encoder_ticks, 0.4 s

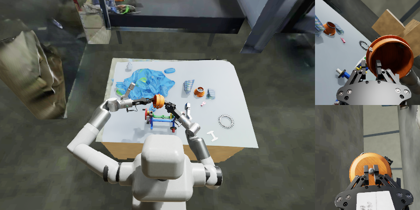R joints 1 19 -15 -113 131 24 -11, 462 -24 301, 65 72 25, 2 31 -95, 10. L joints -55 56 60 -91 -97 30 -38, 483 70 298, 26 -96 -10, -74 -27 62, 20. Camera -122 19 1243, 51 1 -86, 3 -100 1
2060,2269,1881,761,3539,2324,1922,10,1425,2689,2731,1015,949,2392,1611,20

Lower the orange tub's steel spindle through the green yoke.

2060,2269,1881,761,3539,2324,1922,0,1422,2667,2734,1020,948,2390,1629,20
